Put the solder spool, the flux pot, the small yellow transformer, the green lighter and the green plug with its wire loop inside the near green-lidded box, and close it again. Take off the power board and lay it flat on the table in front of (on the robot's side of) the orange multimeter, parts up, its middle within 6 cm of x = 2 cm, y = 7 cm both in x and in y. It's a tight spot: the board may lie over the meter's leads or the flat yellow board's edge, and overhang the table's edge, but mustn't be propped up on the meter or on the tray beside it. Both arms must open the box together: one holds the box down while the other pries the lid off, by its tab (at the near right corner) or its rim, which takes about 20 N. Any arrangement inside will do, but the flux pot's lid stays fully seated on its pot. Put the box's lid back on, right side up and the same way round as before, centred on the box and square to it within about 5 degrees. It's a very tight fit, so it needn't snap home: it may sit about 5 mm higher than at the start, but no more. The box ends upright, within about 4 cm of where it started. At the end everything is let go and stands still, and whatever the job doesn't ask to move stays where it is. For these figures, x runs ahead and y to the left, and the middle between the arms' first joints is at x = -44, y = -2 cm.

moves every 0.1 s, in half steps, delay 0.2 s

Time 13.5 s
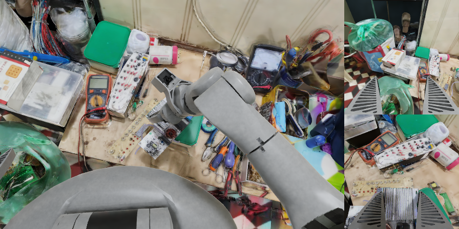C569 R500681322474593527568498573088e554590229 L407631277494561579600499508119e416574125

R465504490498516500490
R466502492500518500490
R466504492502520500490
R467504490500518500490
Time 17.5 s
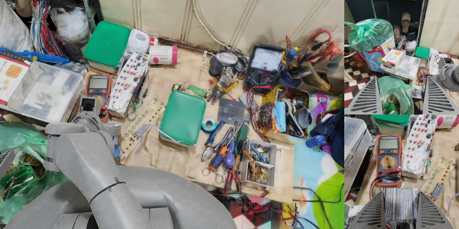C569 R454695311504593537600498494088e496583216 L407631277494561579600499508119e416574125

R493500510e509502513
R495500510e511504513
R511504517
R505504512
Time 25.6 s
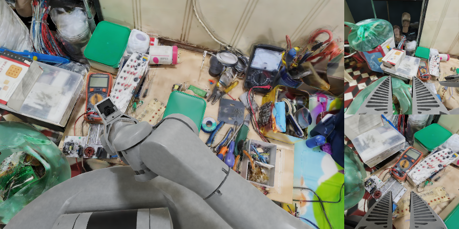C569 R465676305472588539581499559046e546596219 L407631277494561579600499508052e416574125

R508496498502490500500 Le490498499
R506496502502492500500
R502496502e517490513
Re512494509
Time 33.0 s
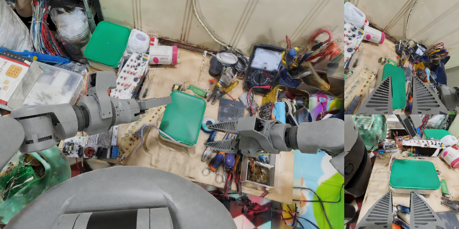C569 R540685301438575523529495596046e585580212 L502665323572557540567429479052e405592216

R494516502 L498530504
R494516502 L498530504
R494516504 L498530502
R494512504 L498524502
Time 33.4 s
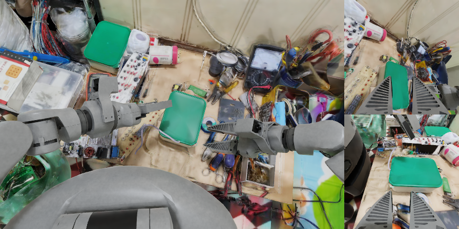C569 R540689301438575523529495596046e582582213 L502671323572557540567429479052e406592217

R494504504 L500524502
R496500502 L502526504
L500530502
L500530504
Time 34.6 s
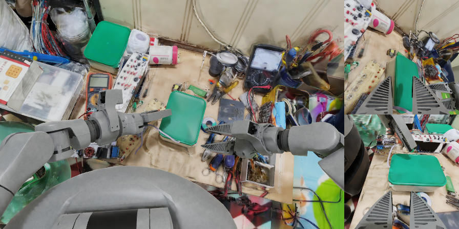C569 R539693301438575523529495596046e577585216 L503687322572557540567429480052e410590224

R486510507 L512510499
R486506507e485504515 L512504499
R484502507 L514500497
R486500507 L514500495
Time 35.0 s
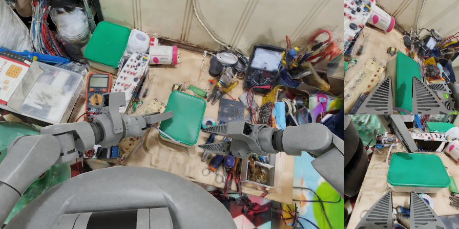C569 R537696301438575523529495596046e574586218 L505689322572557540567429480052e412589225

R490498507 L514500495
R492498506 L512500493
R490496505 L515500491
R488494505 L517500487
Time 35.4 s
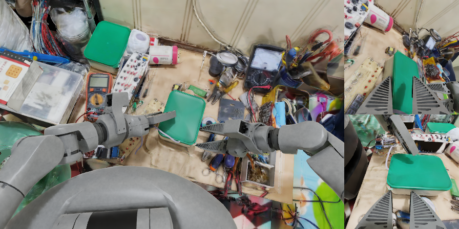C569 R534696302438575522528495596046e573587218 L507689322571557541568429479053e413590225

R486494495502502506500 L513498481
R483496487501504510500 L511498477498504498500
R483496489502504508500 L509500476498504496500
R482494491502504508500 L509500478500506496500
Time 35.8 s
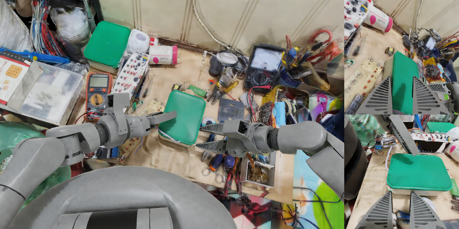C569 R534696302438575523529495596047e574587217 L507689321571557541568430479054e413590223

R483494489499504510500 L509500476500506496500
R485494489502504508500 L509500476500506496500
R483494489502504508500e507502484 L509500476
R485494489502504508500 L511500479
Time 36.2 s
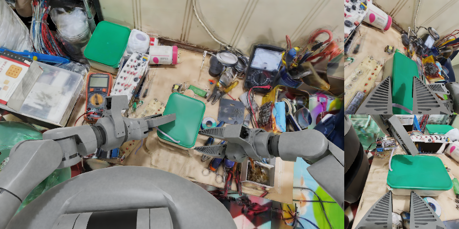C569 R533696299435572524532497595047e574587215 L506689319572556540567430477054e412591223

R484492491502504508500 L511500479500504498500
R484492493502504508500 L511500479
R486492493502502506500 L511500479498506498500
R486492497502502506500 L511500479498506496500
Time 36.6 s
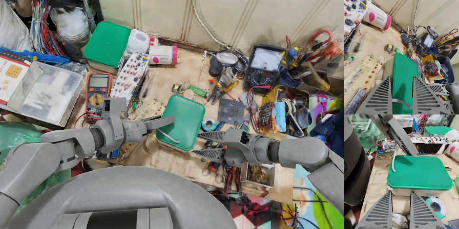C569 R532696297434570526534498594047e575588212 L506689318573556540567429476054e411591221

R486492497502504506500 L511500481498506496500
R486492497502504508500 L511500481
R486492495502504508500 L511500481
R488492499502502506500 L511500483
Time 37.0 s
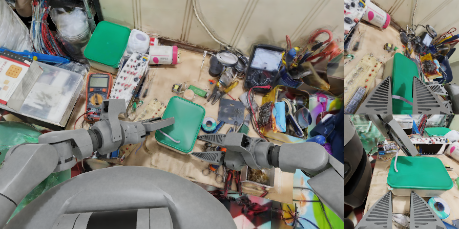C569 R531696295433569527536499593047e576588210 L506689317574555539566429475054e410591221

R486490503 L513500481
R484488507500502504500 L517500481
R483488509 L519500479
R485488511 L519500479
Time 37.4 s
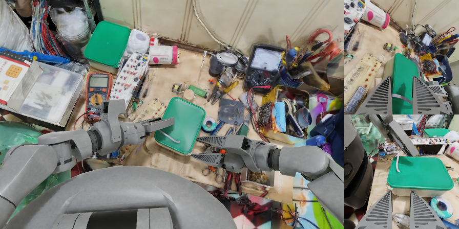C569 R530696294432568528537500593047e575588209 L506689316574555539566429474054e410591221

R483486511 L523498477
R481486513 L525498475
R481484513 L525498475
R483486513 L525498475498504496500
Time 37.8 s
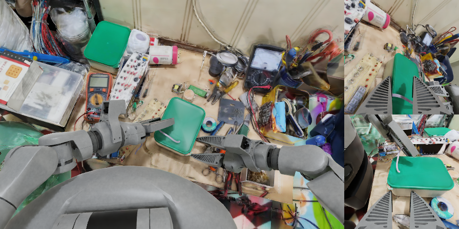C569 R530696294432568527537501593047e576588209 L505689316573555540566430475055e410592220

R483486513 L525498475498506496500
R483486511 L525498475498506496500
R483486511 L525498475496504496500
R483484513 L525498475496504496500
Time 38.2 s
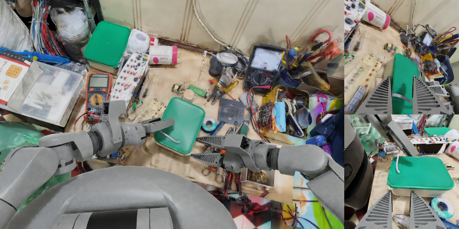C569 R530696294432568527538501593047e576588209 L505689316573555540567430474055e410592219

R483484513 L525498475496504496500
R483486511 L525498475496504496500
R483486511 L525498475496504496500
R479484513502506506500 L528496474496506496500
R477482513500510506500 L530496474496506496500
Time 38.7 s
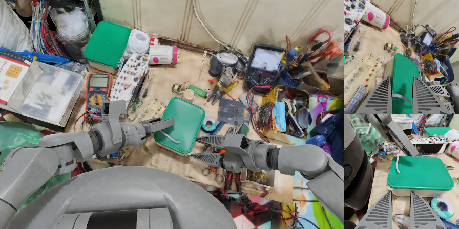C569 R530696294432568527538501593047e576588209 L505689316573555540567430474055e410592219

R477480513498508506500 L530496472496504496500
R477480513498504508500 L532496470496504496500
R477478513498502508500 L532498468496506494500
R477476515498500508500 L532498470494506494500
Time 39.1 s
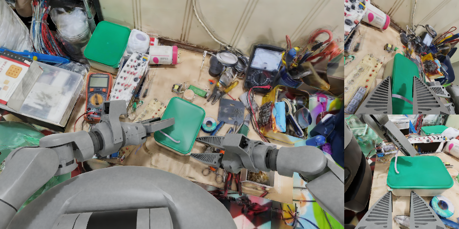C569 R530696294433569528542503591047e578587207 L506689316573555541567431474055e410592219

R477474515495500510500 L532498470494506494500
R477474517493502512500 L534496470496506494500
R475474521493502512500 L532496470496506496500
R475474521493500512500 L532496472496506496500
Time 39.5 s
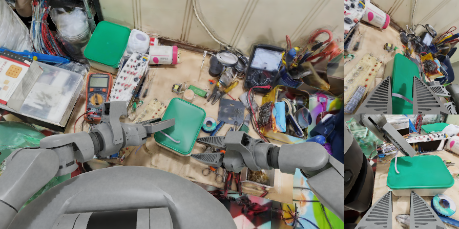C569 R530695293432569525542509590047e577587209 L506689316573555540567430474055e410592219

R475476523493500512500 L532498470496506496500
R475476523491502512500 L532498468496506494500
R475476523491504512500 L532498468496506494500
R475476523493504512500 L532500468494506496500
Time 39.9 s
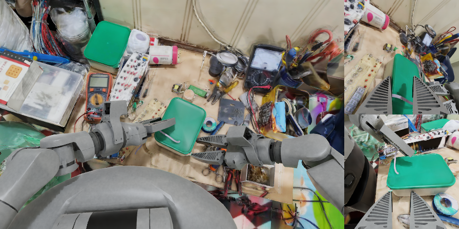C569 R530694293430568519541518589047e574588214 L506688316573555541567431474055e410592218

R475478523493504512500 L530502466494506496500
R475478525493504512500 L530502466494506496500
R477476525493506510500 L530502466494506496500
R476476527496506508500 L530502466494506496500
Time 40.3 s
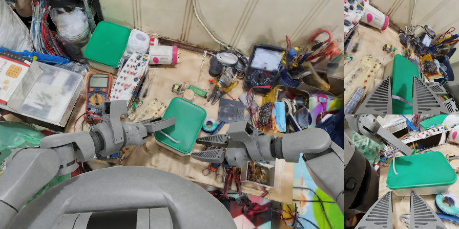C569 R530694293428567514542527587047e569588220 L506688317573555541567431474055e410592218

R478476527495506510500 L528502466494506496500
R478476527495508510500 L528504466494506496500
R480480527500506508500e497496510 L524504467494506496500
R483480525504506506500 L522506469494506496500
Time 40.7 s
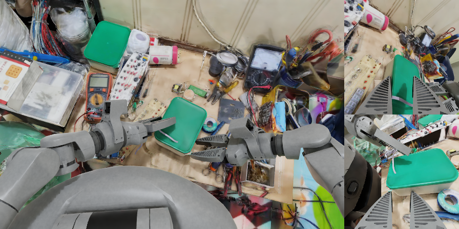C569 R529693293426567511543534584047e567588224 L506688317573555541567431474055e410592218

R492476536508504504500 L522504471494506496500
R488480529506506506500e494502502 L522502471494506496500
R487484525506504506500 L522502473494506496500
R485486519506502504500 L522502471494506496500
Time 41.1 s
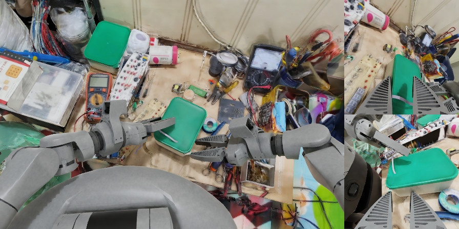C569 R529693293426566511544535582048e568587224 L506688317573555541567430474055e410592219

R485486517e502500498 L522502471496506496500
R485486517504502504500 L524502471496504496500
R485486515502502506500 L524502471496504496500
R483486515502502504500 L524502473496504496500
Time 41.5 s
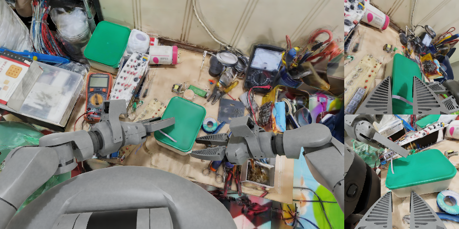C569 R529692294426566512545534583048e567587224 L506688317573555540567430474055e410592219

R483484519504502504500e506498498 L521502475496504496500
R485486517504502504500 L522502473496506496500
R485486517504502504500 L524500473494506496500
R483484519506502506500 L523500475496504498500
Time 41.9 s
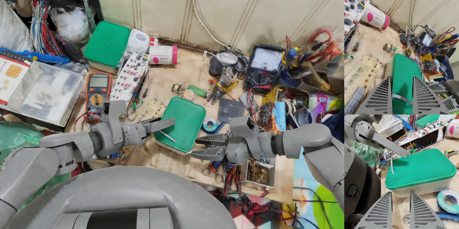C569 R529693294426566512545535582048e567587224 L506689316573555540567430474055e410592219

R483486519506502506500 L523500475496504498500
R483486519504502504500 L521500475496504496500
R483484519e504498500 L521500475496504496500
R483484519504502504500 L521500475496504496500
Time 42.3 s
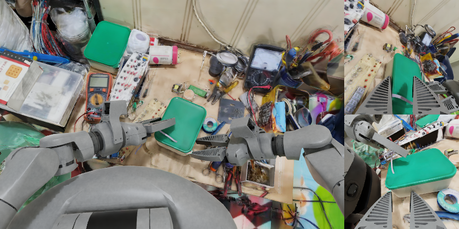C569 R530693294426566512545535582048e566588224 L506689316573555540567430474055e410592219

R483486517504502506500 L523500475496504496500
R483486517504502506500 L523500475496504496500
R483484519504502504500e504498500 L521500475496504496500
R483484519506500504500e508498498 L521500475496504496500
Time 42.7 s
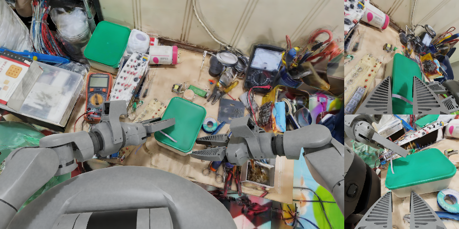C569 R529693294426566512545535582048e566588224 L506689316573555540567430474055e410592219

R485484517506502504500 L523500475496506496500
R489480525506502504500 L523500475496506496500
R485482521504502504500e492502506 L523498477496504496500
R483484519504502504500 L523498477496504496500
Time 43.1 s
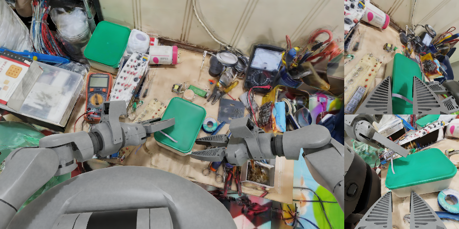C569 R529693294426566512545535582048e568587224 L506689316573555540566430474055e410592219

R479488511502502506500 L523500477496504496500
R479490509502500506500 L523500475496504496500
R481486513504500506500 L523498475496504496500
R481486513504500504500e504498500 L521498477496504496500
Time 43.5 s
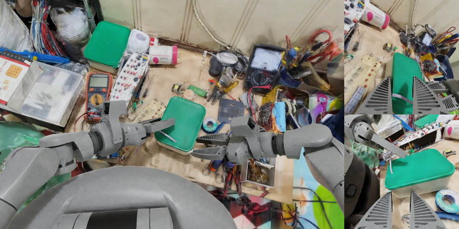C569 R530693295426566513546535582048e567588224 L506689316574555540566430474055e410592219

R481486513e508498496 L521498477496504496500
R481484515504500506500 L521498477496504496500
R481484515504502506500 L523498477496504496500
R481484517504502504500e504498498 L521498477496504496500
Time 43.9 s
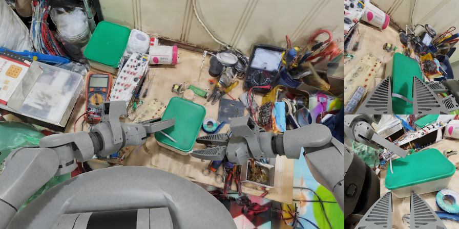C569 R530693294426566513545535582048e567588224 L506689316573555540566430474055e410592219

R481484515504502504500 L523498477496504496500
R481486515504500506500 L523498477496504496500
R483486515504500506500e496498508 L523498477496504496500
R481486515e504498502 L523498477496504496500
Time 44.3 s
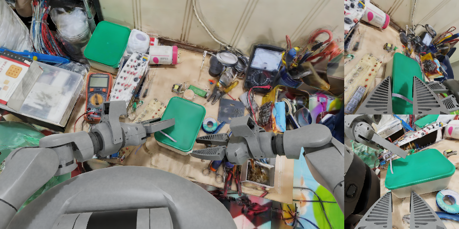C569 R530693294426566513545535582048e567588223 L506689316573555540567430474055e410592219

R488478529506502504500 L523498477496504496500
R487480525506502504500 L523498477496504496500
R485484519504502504500 L523498477496504496500
R485484517504502504500 L523498477496504496500
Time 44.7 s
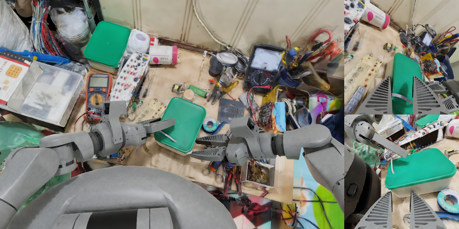C569 R529693294426566512545535582048e567587225 L506689316573555540567430474055e410592219

R483486517504502504500 L523498477496504496500
R483486517504502504500 L523498477496504496500
R483486517504502504500 L523498477496504496500
R485484517504502506500e490504503 L523496477496504496500
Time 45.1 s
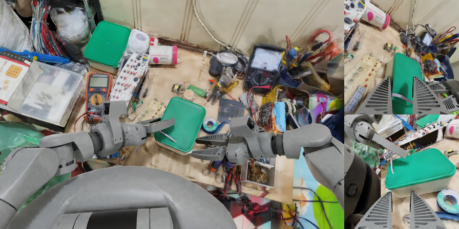C569 R529693294426566512545535582048e568587224 L506689316573555540567430474055e410592219

R485484517504502506500e488504505 L523496477496506496500
R483486517504500504500 L523498477496504496500
R483490511504502502500 L517500483498506496500
R486494503502504502500 L511500487500508498500
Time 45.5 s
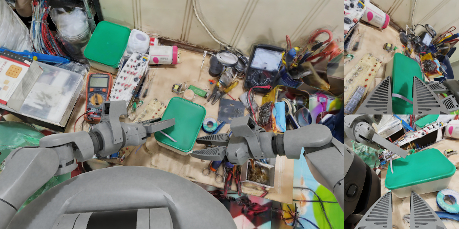C569 R530693294426566513545535582048e568587224 L506689316573555540567430474055e410592219

R492494500506510500500 L507500490500506498500
R498494500508514498500 L502500494
R502494494514518495500 L500504496
R506492494521520489500 L498506500
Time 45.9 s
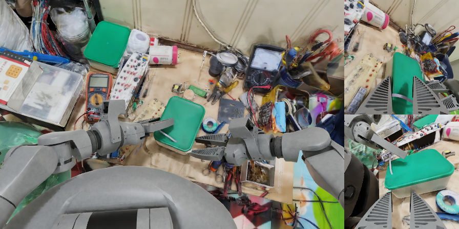C569 R529693294427567517549532581048e574586217 L505689316574555539566430472055e410591221

R506490492525512483508 L500510496
R506490492525504481508 L502510496
R504492496515500489505 L502506500
R502494500508494492516 L502506502
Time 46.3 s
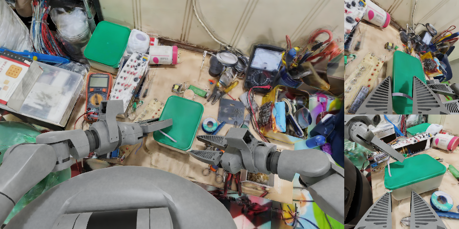C569 R529691295436568535559514580052e586582202 L504691316575554538565429472054e410590223

R503494512508492492515 L502506502
R499492518510492493509 L500506500
R499492518510492493500 L502504500
R497492516506492492510 L502506500
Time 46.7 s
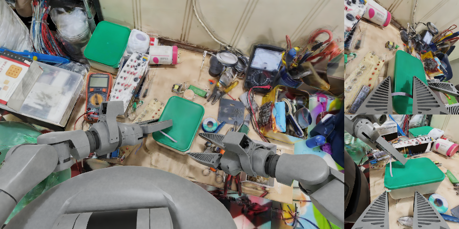C569 R529690295439570537556505583068e589580200 L504692316575554537565429473054e411589225

R497494514500492492509 L502504500
R497496512498492492505 L502504500
R499496512498492494500 L502504500
R499496510500494496500 L502504500
